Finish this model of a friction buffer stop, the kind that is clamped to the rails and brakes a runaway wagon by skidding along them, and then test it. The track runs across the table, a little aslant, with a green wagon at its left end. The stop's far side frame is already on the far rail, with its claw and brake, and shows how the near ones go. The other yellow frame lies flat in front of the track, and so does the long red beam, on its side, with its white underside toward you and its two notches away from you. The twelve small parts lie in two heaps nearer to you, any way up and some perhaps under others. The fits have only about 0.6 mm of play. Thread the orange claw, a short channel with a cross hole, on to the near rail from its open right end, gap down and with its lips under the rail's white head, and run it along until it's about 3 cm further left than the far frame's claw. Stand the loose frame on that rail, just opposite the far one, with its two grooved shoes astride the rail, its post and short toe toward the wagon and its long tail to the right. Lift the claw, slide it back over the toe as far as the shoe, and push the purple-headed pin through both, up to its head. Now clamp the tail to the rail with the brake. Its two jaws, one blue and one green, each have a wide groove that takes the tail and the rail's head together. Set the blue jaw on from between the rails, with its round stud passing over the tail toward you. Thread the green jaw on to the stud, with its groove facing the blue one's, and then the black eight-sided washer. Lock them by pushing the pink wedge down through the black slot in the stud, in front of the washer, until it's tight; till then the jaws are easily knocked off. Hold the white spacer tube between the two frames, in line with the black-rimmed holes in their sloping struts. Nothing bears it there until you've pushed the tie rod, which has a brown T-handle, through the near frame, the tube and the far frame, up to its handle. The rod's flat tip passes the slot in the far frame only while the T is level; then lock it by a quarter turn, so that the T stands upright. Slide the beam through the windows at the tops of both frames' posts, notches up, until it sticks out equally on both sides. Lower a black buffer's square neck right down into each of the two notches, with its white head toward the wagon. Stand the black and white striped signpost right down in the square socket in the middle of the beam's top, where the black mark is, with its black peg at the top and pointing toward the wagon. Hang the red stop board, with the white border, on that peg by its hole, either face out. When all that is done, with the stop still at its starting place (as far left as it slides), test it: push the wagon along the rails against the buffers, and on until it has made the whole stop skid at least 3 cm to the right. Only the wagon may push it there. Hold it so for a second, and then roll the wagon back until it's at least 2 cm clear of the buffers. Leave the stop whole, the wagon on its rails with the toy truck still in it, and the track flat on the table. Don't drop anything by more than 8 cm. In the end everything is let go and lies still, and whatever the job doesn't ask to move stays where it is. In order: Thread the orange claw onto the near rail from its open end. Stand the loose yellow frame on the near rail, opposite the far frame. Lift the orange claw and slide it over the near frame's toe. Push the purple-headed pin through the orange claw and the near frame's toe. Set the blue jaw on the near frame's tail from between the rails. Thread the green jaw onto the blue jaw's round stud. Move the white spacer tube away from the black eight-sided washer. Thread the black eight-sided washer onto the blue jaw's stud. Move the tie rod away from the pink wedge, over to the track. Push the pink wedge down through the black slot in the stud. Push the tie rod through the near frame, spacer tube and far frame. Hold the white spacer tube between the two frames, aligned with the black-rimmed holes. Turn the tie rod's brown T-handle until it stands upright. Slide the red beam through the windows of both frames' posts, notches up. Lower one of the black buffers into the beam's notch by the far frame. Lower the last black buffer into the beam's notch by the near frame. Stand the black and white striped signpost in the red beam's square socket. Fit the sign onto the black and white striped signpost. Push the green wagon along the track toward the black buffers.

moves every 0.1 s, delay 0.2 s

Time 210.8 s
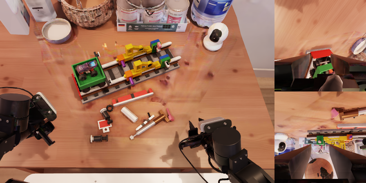C564 R551670310479558579403500474031 L432665313504580560441454566039

R538488495501513501500 L509504502496512506500
R523494495500507500500 L506503501497508504500
R522494495499507499500 L507504501497509504500
R529490494500511500500 L510505501496512505500
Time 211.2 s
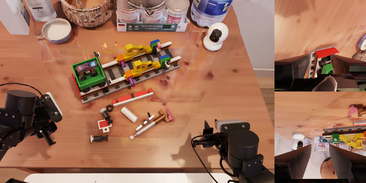C564 R563667308491558581401500489031 L434666315505582556452452574039

R535488494501513500500 L511504502496513506500
R534490494500513500500 L514506502495515507500
R534490494500514500500 L515507502495518508500
R526491495501511500500 L515507503495520509500
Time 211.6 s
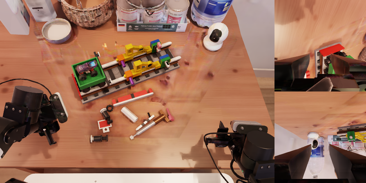C564 R574664306504558582400500505031 L438667316506585553467452581039

R518493496501508500500 L516507503495520509500
R508495497501504500500 L517507503494520509500
R503496498 L516508502494520508500
R501497499 L515508502494521508500
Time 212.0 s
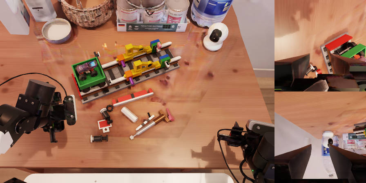C564 R583662304515558580402499519031 L443669318508588547492454588039

R501497499 L516508501494521508500
R500497499 L516508501494521508500
R500497499 L515509501494521508500
R500498500 L515509501494522507500
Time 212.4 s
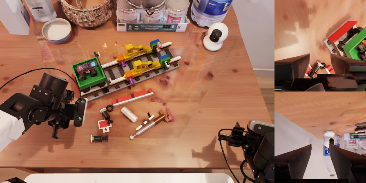C564 R584662304516558580402499520031 L449671320509591540519459589039

L515509500494522507500
L516508500494522507500
L515509500494521507500
L514509499494521507500
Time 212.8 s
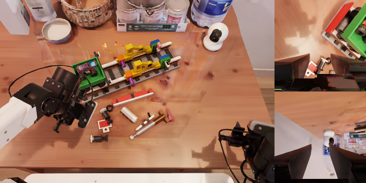C564 R584661304515557581402499519031 L455673323510594534545466582039

L514510499494522507500
L514510499493522506500
L514510499493522506500
L513510498493522506500
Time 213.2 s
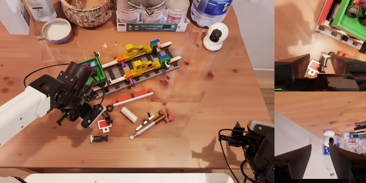C564 R584661304515557581402499519031 L460675325510596527568474569039

L513510497493522506500
L512510497493522506500
L512511497493522506500
L511511497493522506500
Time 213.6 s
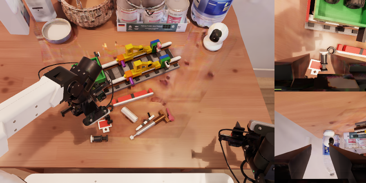C564 R584661304515557581402499519031 L466677327509597520585482550039

L510511497493522506500
L510511496493522506500
L510512496492523506500
L509513495492523506500
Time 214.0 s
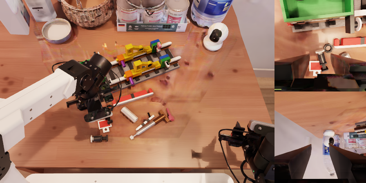C564 R584661304515557581402499519031 L471679329507599514596490526039

L507513495492522506500
L506513495492522505500
L506513495492522505500
L505513493492520505500
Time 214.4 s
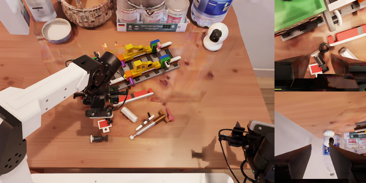C564 R584661304515557581402499519031 L475683331504600508600496500039

L503513492493517504500
L500511492493514504500
L499511493495508503500
L499512493495504502500
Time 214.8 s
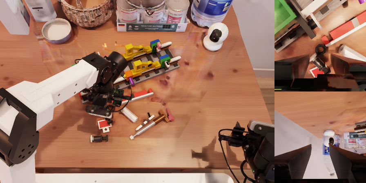C564 R584661304515557581402499519031 L478686332501600503597500477039

L498513493496502502500
L498512493496501502500
L498509493496501502500
L497507493496501502500
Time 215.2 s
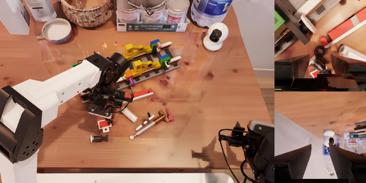C564 R584661304515557581402499519031 L479688332500600502596500473039

L497506493496501502500
L497505493496501502500
L497505493496500502500
L497505493496500502500
L497504494497500501500
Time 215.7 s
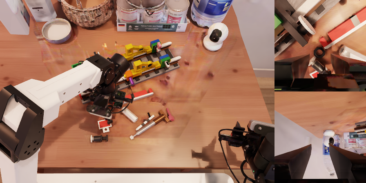C564 R584661304515557581402499519031 L479689332500600502596500473039

L498502496
L499501497
hold
hold
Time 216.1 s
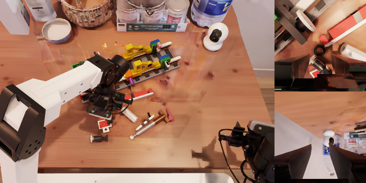C564 R584661304515557581402499519031 L478690331499600499596501472039

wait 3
L500506500503502500500
L501511501506503500500
L502511504506503500500
L502509506504501499500
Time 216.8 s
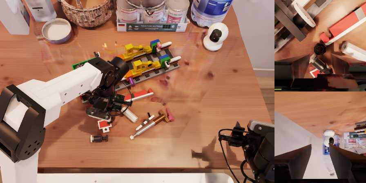C564 R584661304515557581402499519031 L478692329499600500596501471039

L500508505
L500509504
L500507503501500500473
L500503503501500500473
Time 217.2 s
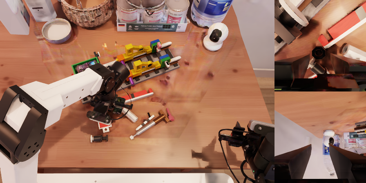C564 R584661304515557581402499519031 L479696330500600503595501470039

L500501502501500500485
L500501502500500500488
L500501502500500500488
L500501501500500500488
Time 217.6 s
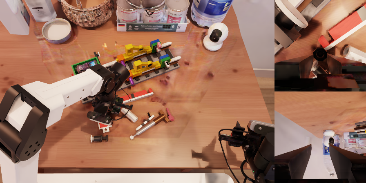C564 R584661304515557581402499519031 L479696330499600503595502470025

L500494502
L500486502
L499480500
L499476499
L499480499
L499485499
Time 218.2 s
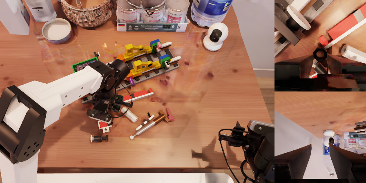C564 R584661304515557581402499519031 L479692331499600504595502470025

L498491499
L499494499
L499496500
L500497500
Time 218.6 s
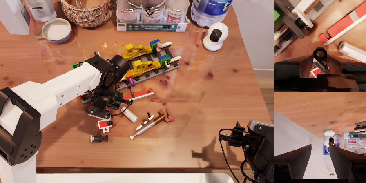C564 R584661304515557581402499519031 L479688330499600503595502470025

L500497500
L500497500
L500498500
hold
hold
